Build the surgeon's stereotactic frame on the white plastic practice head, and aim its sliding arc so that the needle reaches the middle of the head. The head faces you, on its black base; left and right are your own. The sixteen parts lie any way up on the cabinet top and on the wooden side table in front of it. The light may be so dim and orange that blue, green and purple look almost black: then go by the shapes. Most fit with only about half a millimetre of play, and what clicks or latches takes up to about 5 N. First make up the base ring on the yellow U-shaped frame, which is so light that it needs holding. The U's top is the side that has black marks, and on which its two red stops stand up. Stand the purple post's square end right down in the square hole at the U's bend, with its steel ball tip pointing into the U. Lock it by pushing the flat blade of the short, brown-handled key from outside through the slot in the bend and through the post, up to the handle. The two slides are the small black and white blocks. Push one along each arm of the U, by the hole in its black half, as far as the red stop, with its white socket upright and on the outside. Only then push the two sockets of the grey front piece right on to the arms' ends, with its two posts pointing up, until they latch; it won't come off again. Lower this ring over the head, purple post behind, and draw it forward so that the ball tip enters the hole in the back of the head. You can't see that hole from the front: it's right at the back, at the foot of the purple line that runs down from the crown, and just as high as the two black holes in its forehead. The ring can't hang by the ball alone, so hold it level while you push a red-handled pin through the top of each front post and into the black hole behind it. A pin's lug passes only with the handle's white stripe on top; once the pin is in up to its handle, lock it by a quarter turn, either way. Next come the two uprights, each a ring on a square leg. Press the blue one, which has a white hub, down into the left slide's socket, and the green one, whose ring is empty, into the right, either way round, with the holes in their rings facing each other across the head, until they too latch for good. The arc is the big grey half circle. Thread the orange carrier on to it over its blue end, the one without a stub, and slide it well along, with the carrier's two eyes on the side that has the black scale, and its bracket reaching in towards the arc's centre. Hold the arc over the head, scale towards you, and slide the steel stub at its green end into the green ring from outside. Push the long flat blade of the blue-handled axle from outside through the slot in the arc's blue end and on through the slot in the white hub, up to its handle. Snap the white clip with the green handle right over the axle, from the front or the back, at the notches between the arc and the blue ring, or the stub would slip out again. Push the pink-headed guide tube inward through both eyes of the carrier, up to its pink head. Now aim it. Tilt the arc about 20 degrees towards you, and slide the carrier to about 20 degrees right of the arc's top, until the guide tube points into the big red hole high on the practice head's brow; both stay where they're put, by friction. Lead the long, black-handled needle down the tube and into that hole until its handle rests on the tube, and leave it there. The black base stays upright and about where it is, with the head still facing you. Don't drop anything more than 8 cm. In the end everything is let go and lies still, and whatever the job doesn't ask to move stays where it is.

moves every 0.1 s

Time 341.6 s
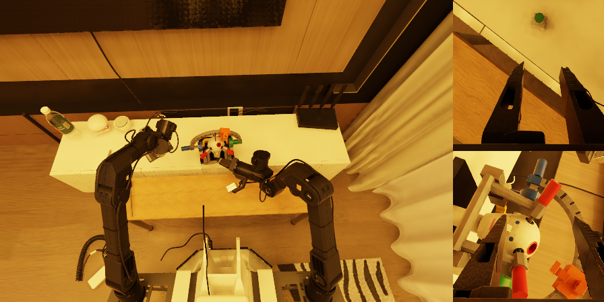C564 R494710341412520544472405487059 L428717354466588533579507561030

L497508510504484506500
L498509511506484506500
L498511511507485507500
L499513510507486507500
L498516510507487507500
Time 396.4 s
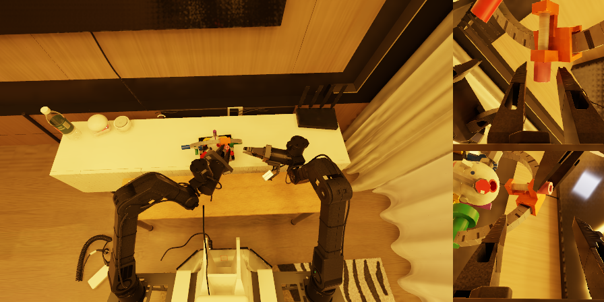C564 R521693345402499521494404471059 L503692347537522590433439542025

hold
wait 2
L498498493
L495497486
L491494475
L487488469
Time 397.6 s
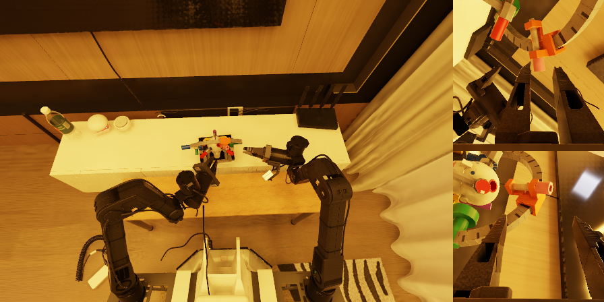C564 R521693345402499521494404471059 L491694336534529590454422542018

L479509511501503518500
L478509512501503518500
L478510513501503518500
L477510514501504518500
L476510513500504518500
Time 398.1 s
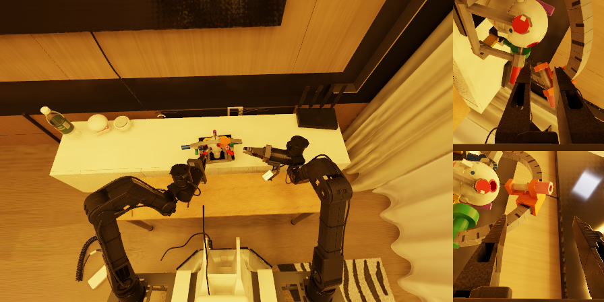C564 R521693345402499521494404471059 L481701341529539587487411544018

L474508514500503517500
L474508514500504517500
L472509513499504517500
L471509512498504517500
L470508511498504517500
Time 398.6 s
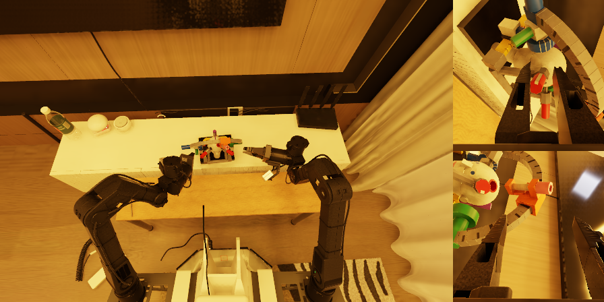C564 R521693345402499521494404471059 L468708346522550583519414547018

L469508510498505517500
L467509508497505517500
L466508506496505517500
L465507504496505516500
L464507503496505516500
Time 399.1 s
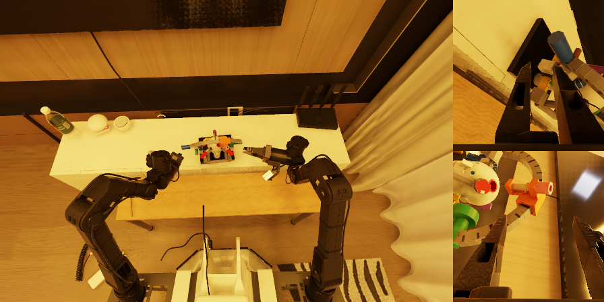C564 R521693345402499521494404471059 L452715348514562577550428549018

L463508501495506516500
L463507499494506515500
L476501500496503509500
L477500498496503508500
L472503494495507511500
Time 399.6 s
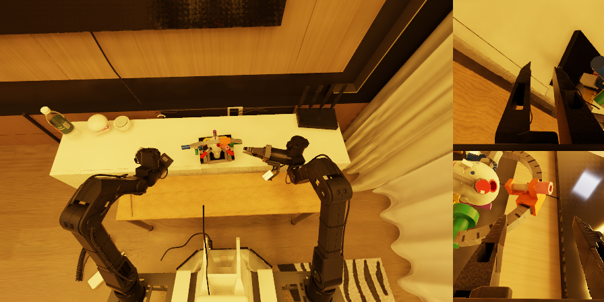C564 R521693345402499521494404471059 L439719347508571569567444549018

L474502496496503509500
L475502494496503508500
L472503490494507510500
L474501492495504509500
L475501490494504508500
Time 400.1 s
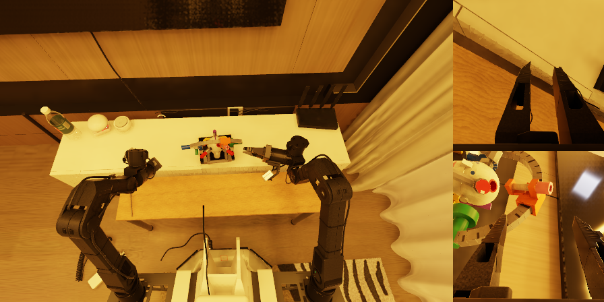C564 R521693345402499521494404471059 L425723342501580560581464547018

L472502487493507509500
L473500488495504508500
L475500486494504507500
L474502481492507507500
L475502483493505507500
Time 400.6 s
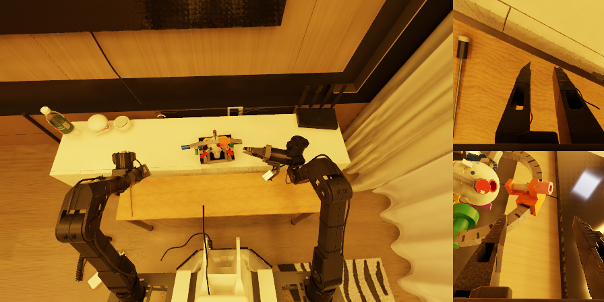C564 R521693345402499521494404471059 L412725334496587549589481541018

L476502482493505506500
L475503477491507506500
L475503477492506506500
L479506478492506504500
L481509478493505503500
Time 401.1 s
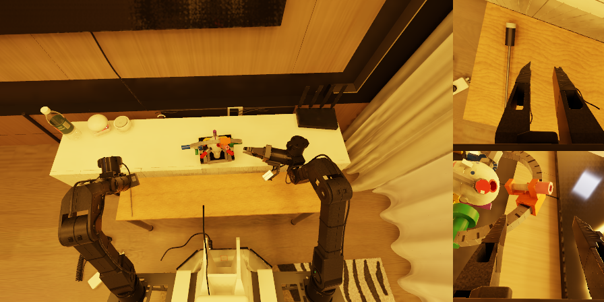C564 R521693345402499521494404471059 L401728324493592538595495530018

L483510480493504503500
L487509483494504502500
L492506489496502501500
L494508493497501500500
L497509497
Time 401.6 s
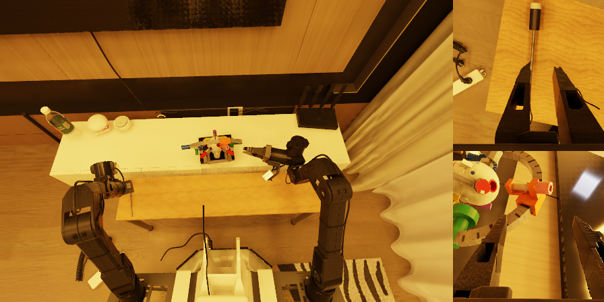C564 R521693345402499521494404471059 L396731318492595531596499526018

L497510498
L498509498499501500500
L498508498
L499508499499502500500
L499507499
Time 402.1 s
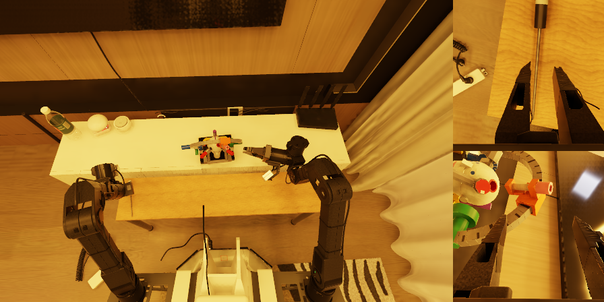C564 R521693345402499521494404471059 L395736317493595530597500525018

L499505499
L499503499
hold
hold
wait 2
L500509502500501500500
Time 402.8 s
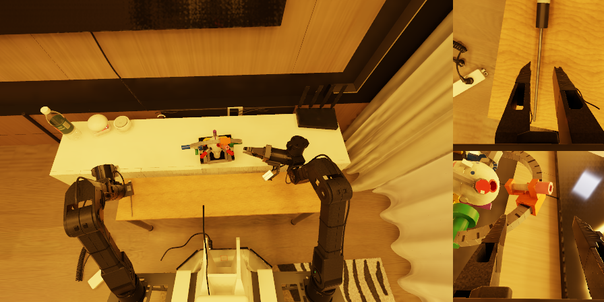C564 R521693345402499521494404471059 L394737317493595530597500524018

L499516504
L500515502
L500513502499502500500
L500511503
L500511503
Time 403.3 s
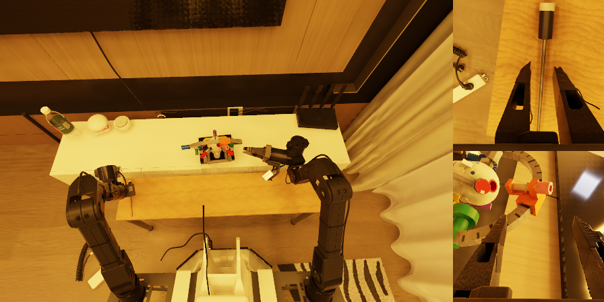C564 R521693345402499521494404471059 L394743319493595530597500523018

L501510502
L501508502
L501507502
L500506501
L500506502
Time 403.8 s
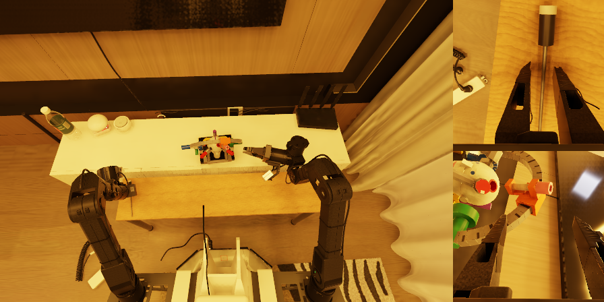C564 R521693345402499521494404471059 L393747320493595530598500522018

L500507502
L501504502499501500483
L501502501499500500483
L500502499499500500495
L499502499
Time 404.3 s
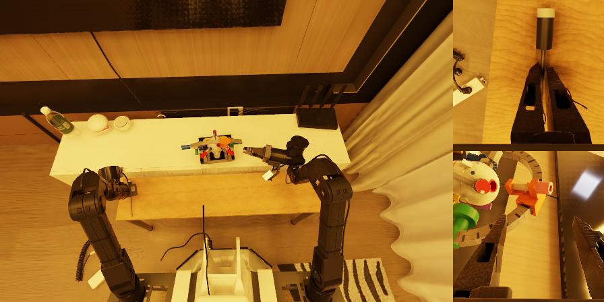C564 R521693345402499521494404471059 L394748320494595530598499521003

L500502499
L500502500
L500502499
L499502499
L500502499
hold
L500502499
L499502499
L499502499
L500502499
L500502499
L499502499
L499502499
L500502499
L500502499
R496497502496500500466 L500495499
R492495504491501500466 L500487499
R486490504486502501479 L505475503501502500498
R481484503484502502500 L508464509504506500498
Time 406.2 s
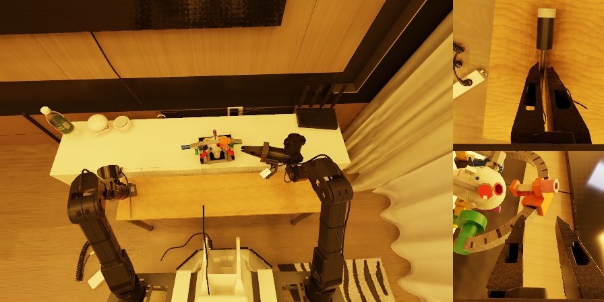C564 R518693347403503524494401488026 L395744319495596527598499520003

R480481501484502502500 L517464520508512500498
R481481499484502501500 L526472522509516499498
R482481496484502500500 L533480521509519498498
R482481495484502500500 L533482519509519498498
R483481492483502500500 L533482519510518498499
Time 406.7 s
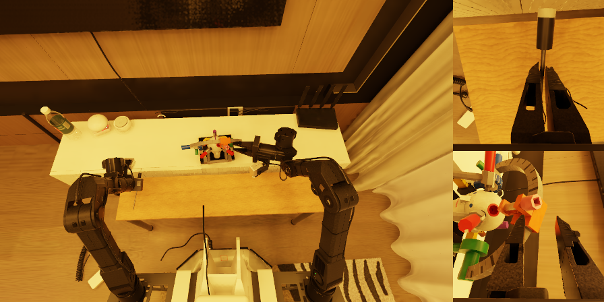C564 R510688347405513527493402520026 L407735327506593537600497492003

R484481490483502499500 L533481518511518498498
R486481488484502498500 L535480516511518498498
R487480486484502498500 L535480515510518498498
R489481483484502498500 L536480514511518498498
R490482482484502497500 L536479513512517497498
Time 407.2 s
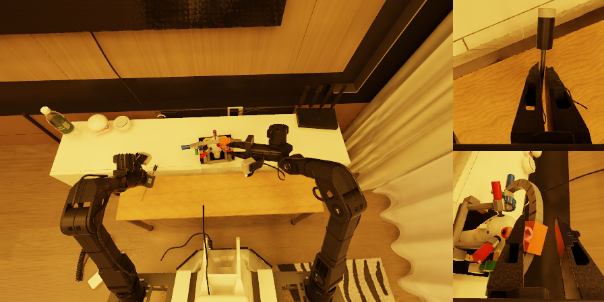C564 R504683341407527526489415551026 L424729334522586546592497461003

R492482479484502496500 L537478510512517497498
R493482477484501496500 L536479508511517497498
R496482474484501495500 L537478507512517497498
R498483474485502494500 L537478505512517497498
R500484471486502494500 L537475504513517497498
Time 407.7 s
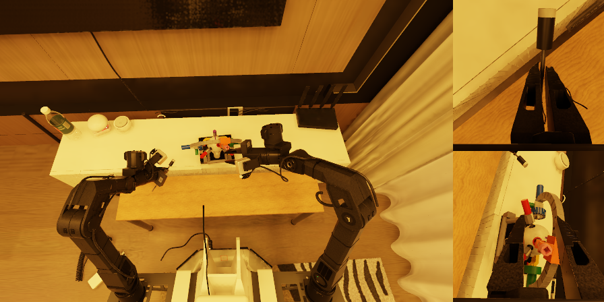C564 R503679331412543521484433573026 L439723337537578550578502438003

R502485469486502493500 L536475502513516497498
R501488479492500496500 L522481502509510497498
R497491485495500498500 L523481500509510497498
R495498487494501496500 L528478499511512497498
R495499488495500497500 L522481499508509497498
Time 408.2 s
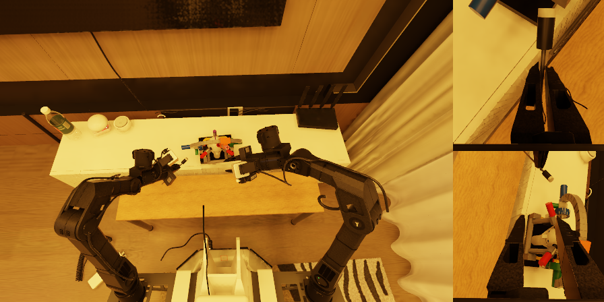C564 R503677321418555515481449584026 L455716337552568551562511422003

R496497494 L522480497509509497498
R498498498 L527477496512512497498
L522480496509510496498
L521479495509509496498
L525476494512511497498
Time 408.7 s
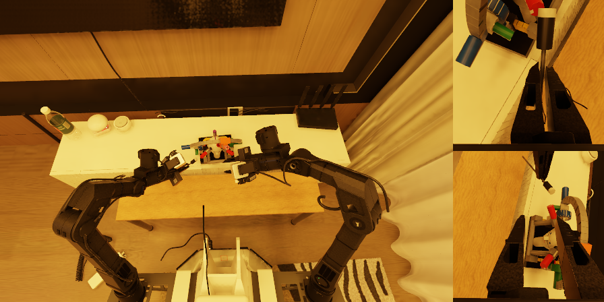C564 R502676321418555514481450584026 L465709335563559550548521415003

L520479494509509497498
L520478493509509496498
L524474492512511495498
L520476493510509495498
L518477491509508496498
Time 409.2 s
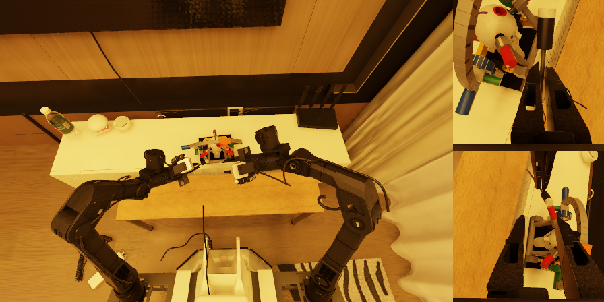C564 R502676321418555514481450584026 L476702332573549547536530412003

L522474489512510495498
L518476491510508495498
L514479491508507496498
L513479490509507496498
L514477491509506495498
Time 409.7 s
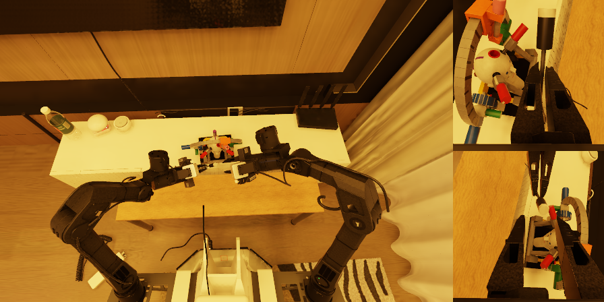C564 R502676320418555514481450584026 L484695328582540542526541412003

L510480493507505496498
L506485494505503497498
L504486496505502497498
L504486496505502497498
L504487495504503498498
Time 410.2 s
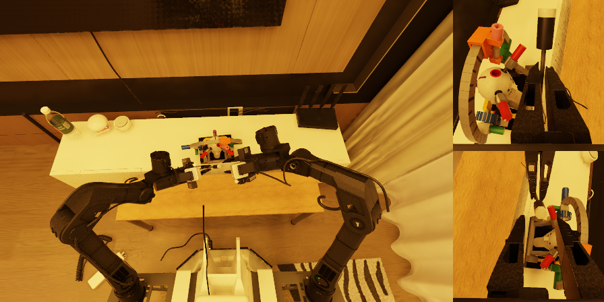C564 R502676320418555514481450584026 L489691326585534540522546414003

L503487495504503498498
L503486496505502497498
L503486497505502497498
L502487497504501497498
L500490498502501498498
